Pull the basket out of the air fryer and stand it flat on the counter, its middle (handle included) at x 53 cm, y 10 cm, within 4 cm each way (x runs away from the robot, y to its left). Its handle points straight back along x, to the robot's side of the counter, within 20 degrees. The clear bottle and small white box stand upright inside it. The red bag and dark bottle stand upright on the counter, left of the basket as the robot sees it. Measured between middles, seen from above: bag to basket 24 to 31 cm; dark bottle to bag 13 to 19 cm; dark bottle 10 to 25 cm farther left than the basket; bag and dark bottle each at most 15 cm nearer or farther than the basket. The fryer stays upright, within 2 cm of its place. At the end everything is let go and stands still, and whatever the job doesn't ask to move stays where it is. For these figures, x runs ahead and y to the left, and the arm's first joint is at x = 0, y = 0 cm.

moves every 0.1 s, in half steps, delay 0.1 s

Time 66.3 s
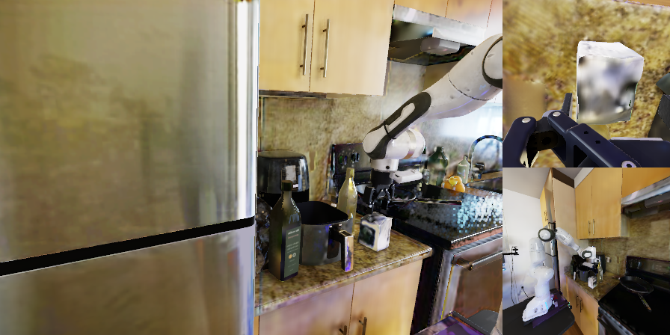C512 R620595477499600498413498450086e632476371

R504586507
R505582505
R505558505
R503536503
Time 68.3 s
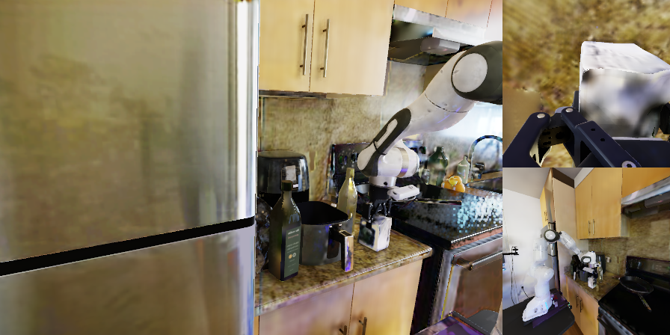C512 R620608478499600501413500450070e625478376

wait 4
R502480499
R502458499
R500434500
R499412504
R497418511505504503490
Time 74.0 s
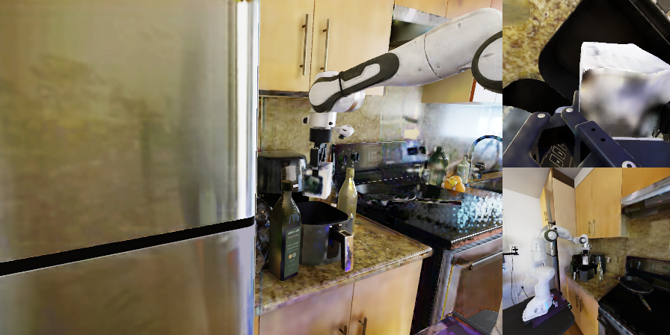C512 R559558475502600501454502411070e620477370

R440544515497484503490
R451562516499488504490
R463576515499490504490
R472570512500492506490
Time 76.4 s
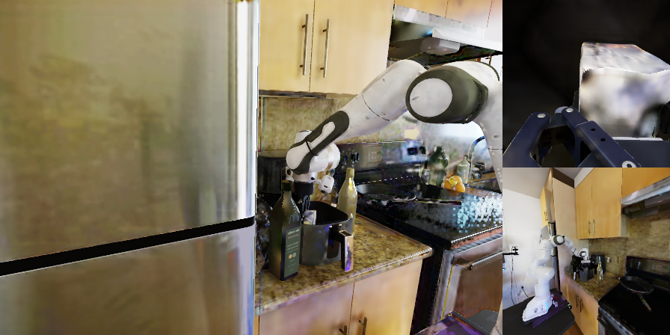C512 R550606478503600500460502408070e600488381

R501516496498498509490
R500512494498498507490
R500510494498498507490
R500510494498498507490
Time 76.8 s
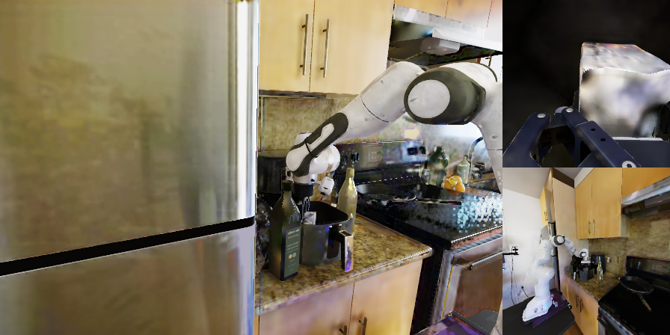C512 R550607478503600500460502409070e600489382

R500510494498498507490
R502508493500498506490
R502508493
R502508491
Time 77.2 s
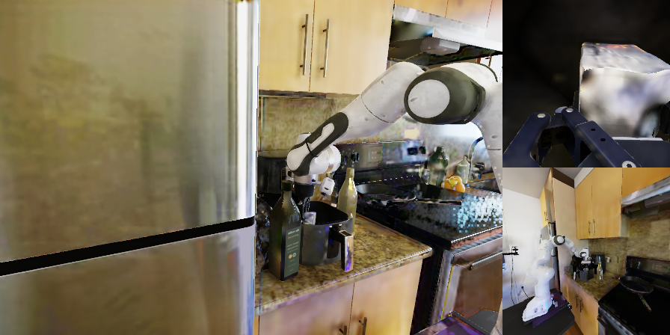C512 R550607478500600500460500408070e600489382

R502506491
R500506492
R500506492
R502506491
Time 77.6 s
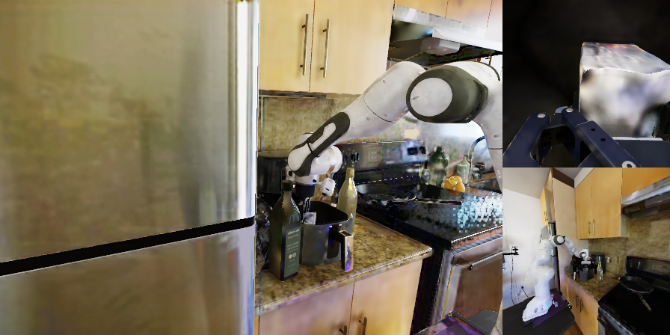C512 R550607478499600501461501408070e601488382

R502506491
R502506493
R502506493
R503506495
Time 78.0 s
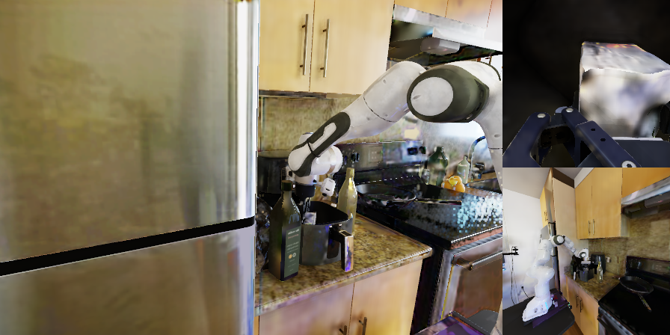C512 R550607478499600501461501408070e601488382

R503506495
R503506495498500499518
R503506495498500499518
R503506495498500499518
R501502498498500499512
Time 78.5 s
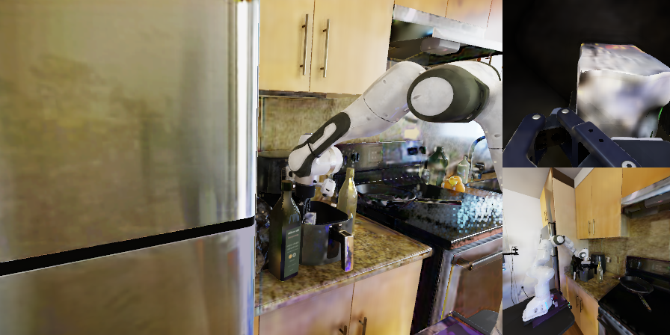C512 R551608476500600500461500408085e601488382

R500494508
R499492513
R499492513
R499492513
R499492511
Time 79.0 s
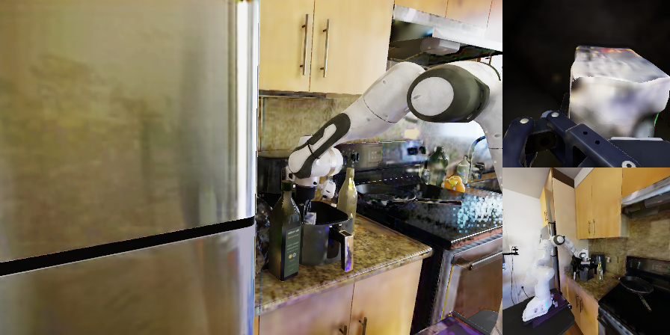C512 R550608476500600500461499408088e601488382

R500496506
R501500504
hold
R501470502
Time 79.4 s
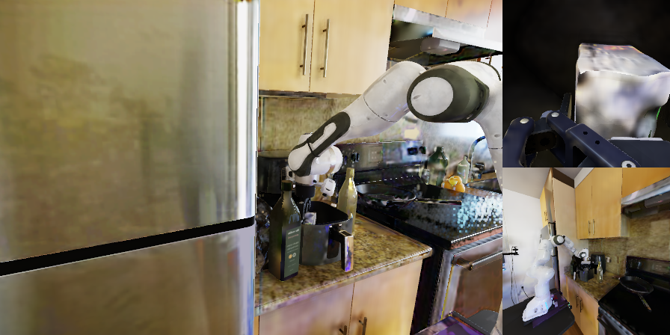C512 R550607477499600499460499408088e602488382

R501438502
R501392502
R503358497
R518340482506508500500
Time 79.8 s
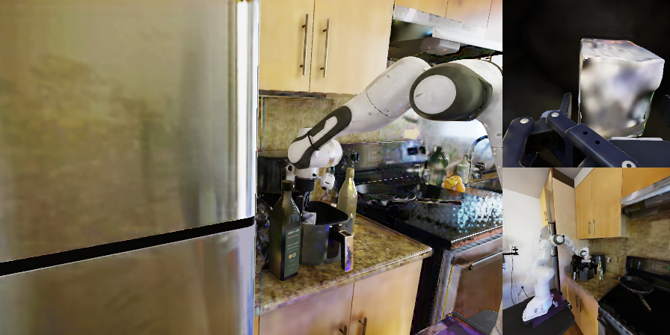C512 R550597478499600498462498408088e605486380

R532338468511518501500
R555364453514532504500
R571390442517542508500
R589420454518548512500
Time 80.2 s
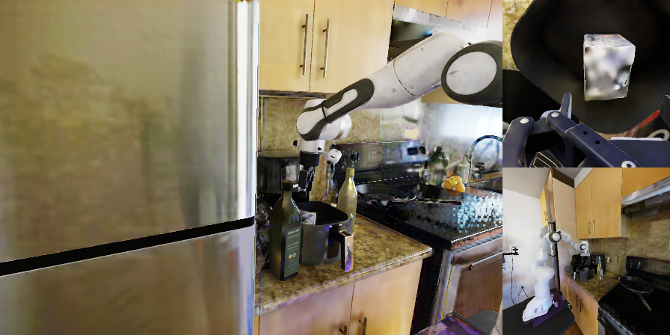C512 R554573477497600504451502413088e616479373

R596440473519550515500
R592458501519546515500
R585470521519544515500
R573480529518538512500
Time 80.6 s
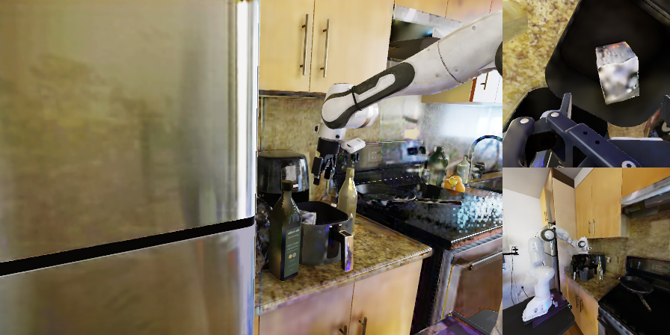C512 R569564477492599512432503427088e630475365

R567482539520536511500
R565482544519536509500
R560482541517534510500
R562480543517536510500
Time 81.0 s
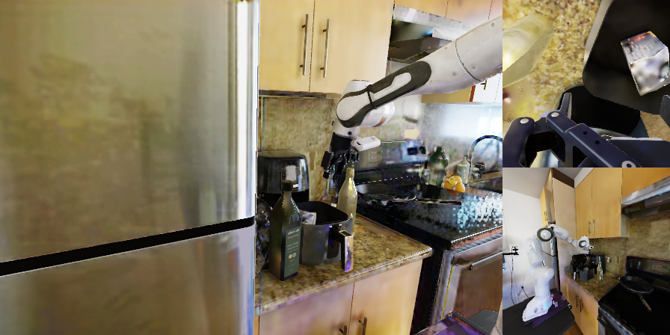C512 R579560485490597520420504440088e635474363

R565478546519536509500
R562478543519534509500
R563478545517534510500
R563476545518534512500
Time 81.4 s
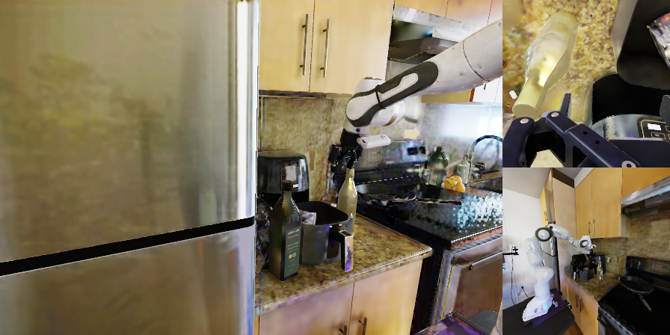C512 R590556493490595528411504455088e637474362

R558478544517534510500
R553480539517530508500
R542484532514526506500
R532486526512520505500
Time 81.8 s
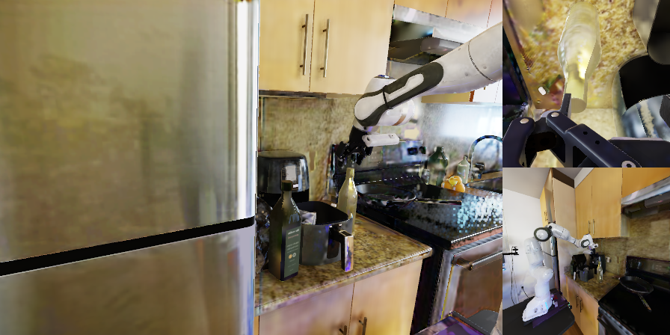C512 R599553499490593535405502469088e638474362

R525490522511518503500
R518492518511514503500
R513494517509512502500
R511496516509510502500
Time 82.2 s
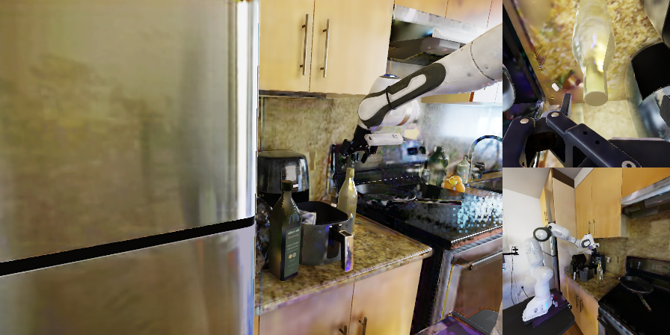C512 R603551502490592538403500475088e639474362

R511498518509510502500
R511498518509512502500
R512500520509512502500
R507502517508510500500
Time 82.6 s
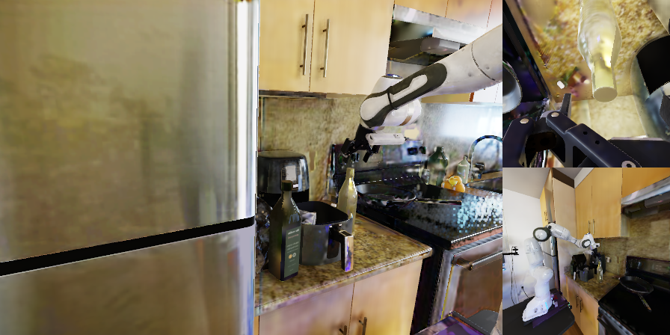C512 R605551504490591540402499479088e639474362

R504504513506506498500
R499506511506504498500
R498504509506504498500
R496504509506504498500
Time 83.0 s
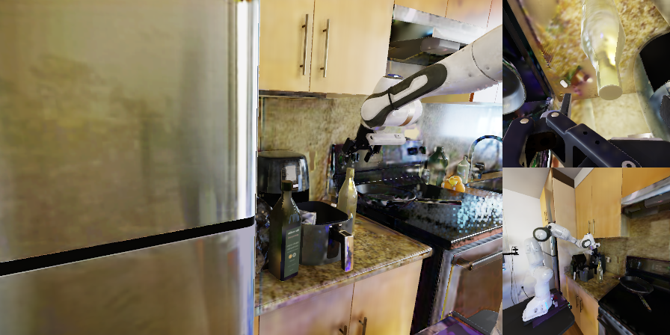C512 R606551504491591541402499480088e639474362

R496504509506504498500
R498506507506502498500
R497506503
R498504499
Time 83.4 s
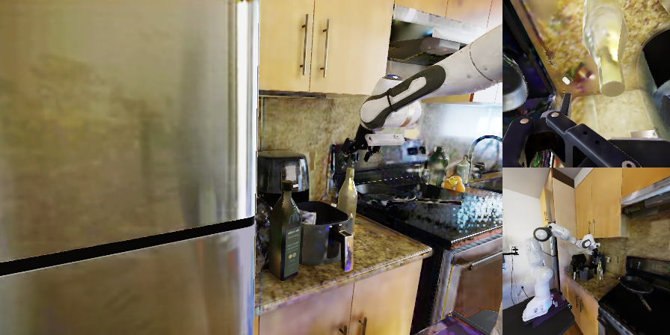C512 R606551506492590543402500482088e638474363

R496502495
R496500495
R496498495
R496498495
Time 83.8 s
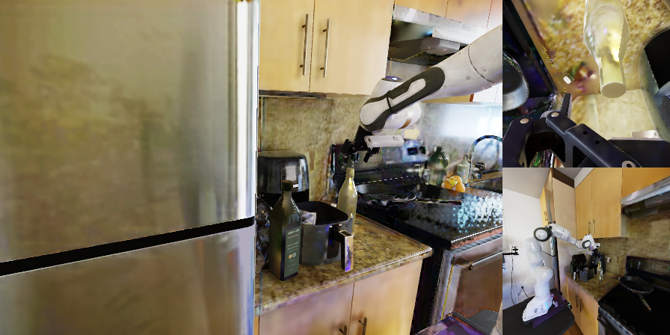C512 R606551506492590543402500482088e638474363

R496496495
R498496494
R499496496
R501498496
R501498496
hold
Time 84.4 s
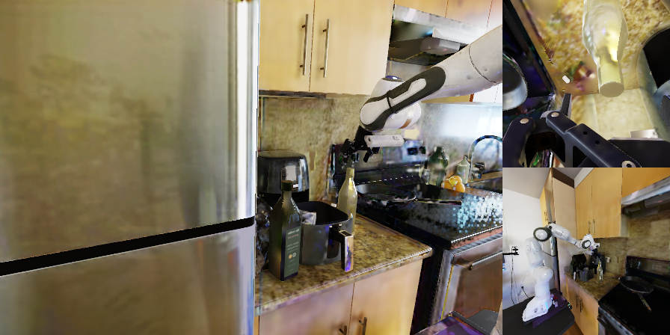C512 R606551505492590544402500482088e639474363

hold
hold
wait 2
R496520509
R492540517
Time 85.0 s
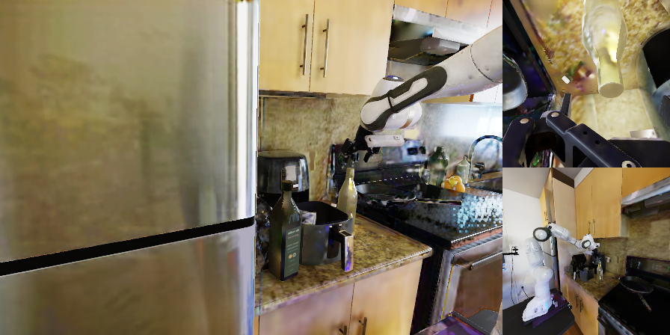C512 R606551505492590543402500481088e638474363

R489562528499500498492
R488574537500500500492
R490562536500500500494
R494554537
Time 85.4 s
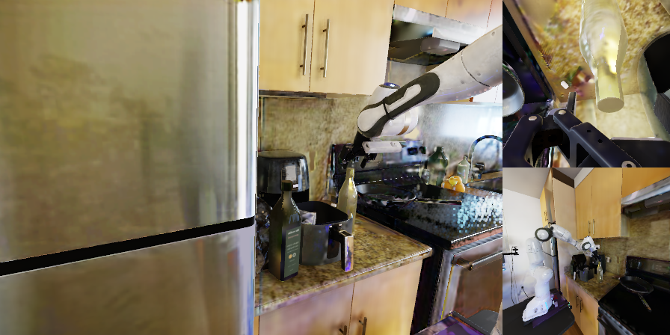C512 R604559507492590543402500482080e636475365

R498544536
R499530532
R501518527500498500488
R503508524500498500488
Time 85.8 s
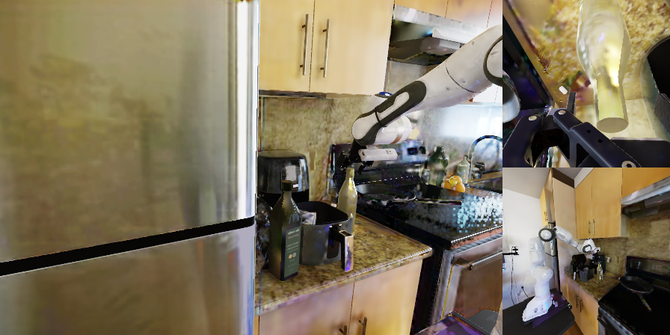C512 R603565508492590543402500483078e632476369

R502500522502498499490
R502498522
R502498522
R502500520
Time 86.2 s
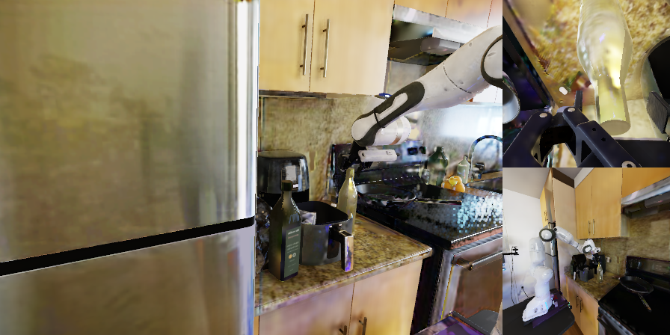C512 R604565509492590543402500482068e631476370

R500502515
R499502511
R497502505
hold
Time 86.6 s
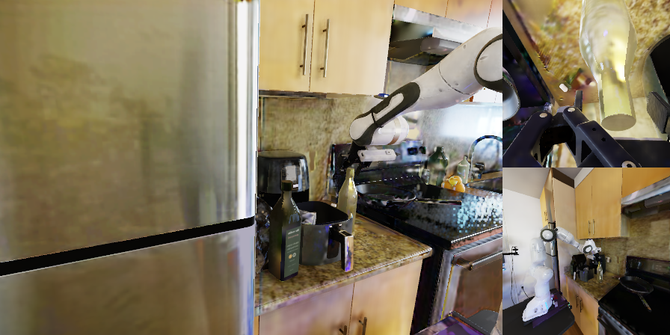C512 R604565511492590543402500482068e630476371

R499500498500500500482
R501498496501500502483
R501498496501500502485
R501498496498500501495
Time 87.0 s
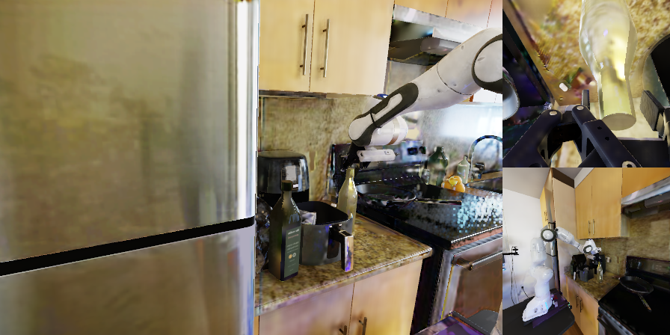C512 R604565512492590543402500482050e629476371

R501500496
R500500494
R500500494
R500500494
R500500494
R500500494
R500500494
R501498496500500500460
R499498496500500500460
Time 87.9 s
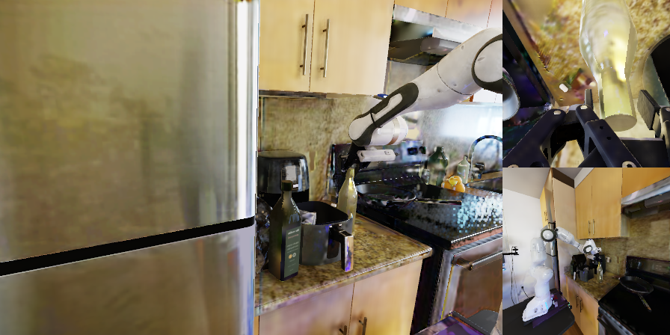C512 R604565512492590543402500482048e630476371

R499498498500500500460
R499500498500500500463
R499500498500500500468
R499500498500500500468
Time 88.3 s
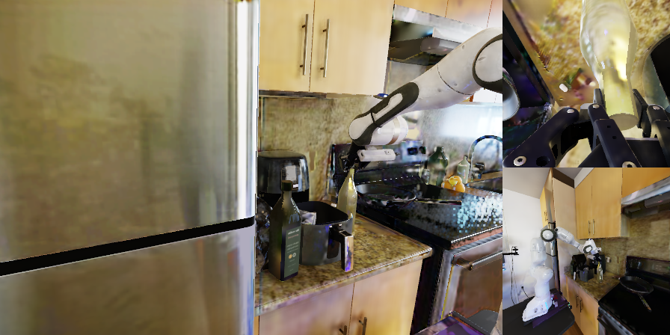C512 R604565511492590543402500482032e630476371

R499500498500500500468
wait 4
R499488498
R499474498
R499462498
R501448502
R502450508
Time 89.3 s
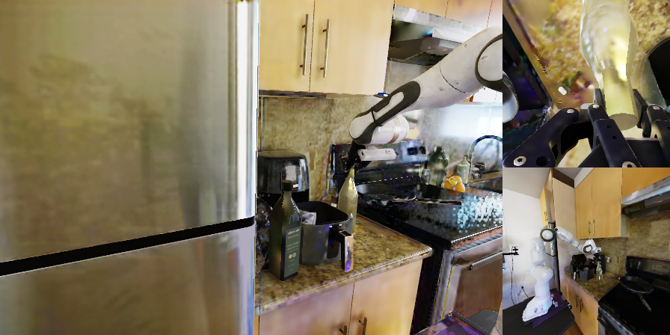C512 R603564509492591541402500481032e631476370

R502452514506502500490
R501460516506502500490
R501466518506504500490
R501470518506504500490
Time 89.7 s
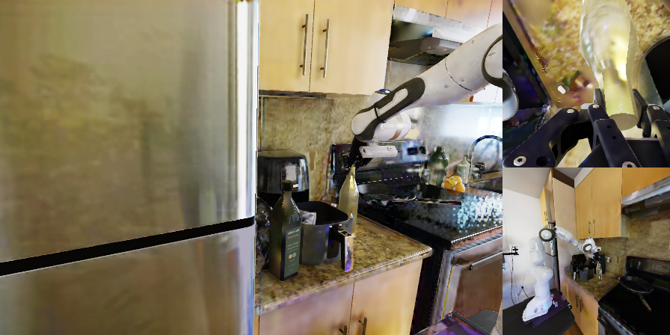C512 R604562509492591541402500480032e632476369

R501470518506504500490
R501474516
R499480513
R500490508
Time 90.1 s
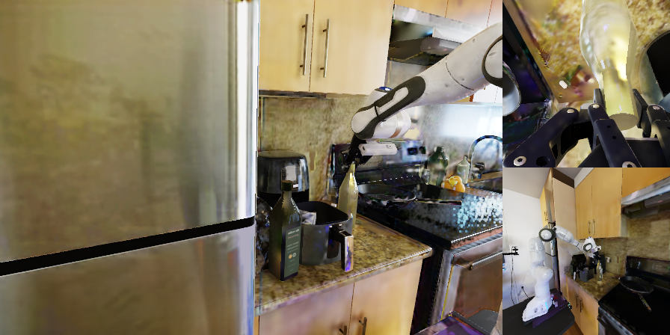C512 R604559511492590543402500481032e632476369

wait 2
R502504499
R502504499
R506488492
R511472487
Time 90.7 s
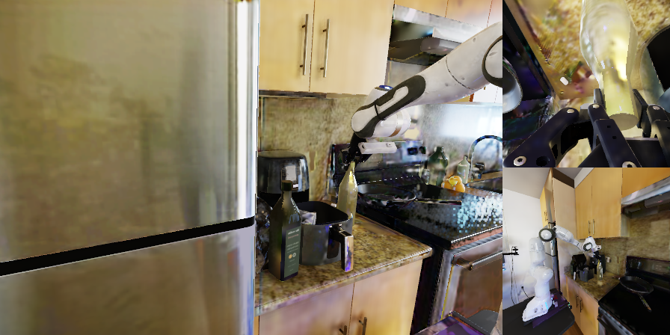C512 R604558511492590544402500482032e633475368

R513442473
R516418462
R505390445
R495374433
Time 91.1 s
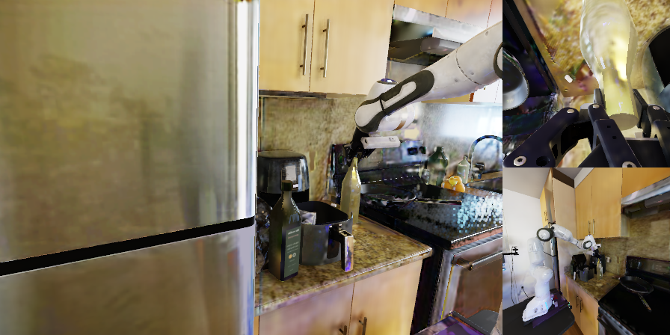C512 R606549508494590543402502483032e637475364

R473370420
R457374416
R437390412
R425404413
